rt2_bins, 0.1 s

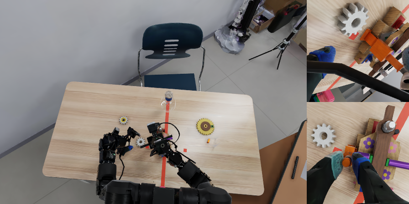R 312 69 121, 45 22 -86, 43 -90 -1, 10. L 300 165 73, 29 -61 -74, 66 -43 62, 80. Camera -28 50 1249, 44 3 -90, 9 -100 1

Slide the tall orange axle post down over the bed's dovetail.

0 128 128 129 128 128 128 255 128 128 128 128 128 128 38
